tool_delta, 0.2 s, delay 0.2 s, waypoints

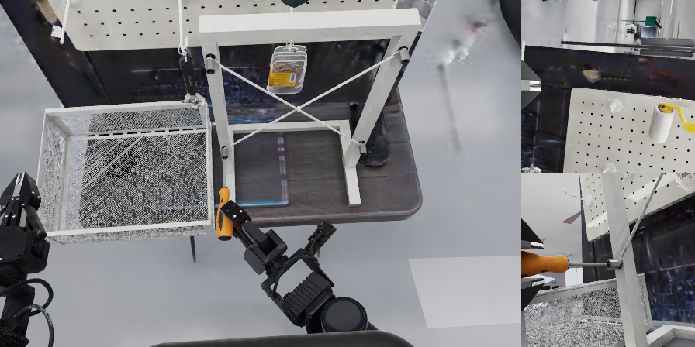R -59 783 267, -67 -12 73, -18 98 0, 28. L -334 585 241, -4 9 100, 100 -9 5, 0. Camera 925, 0 91 41, 100 0 0

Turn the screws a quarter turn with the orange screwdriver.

R501501501521501526472 L499500500500500500500
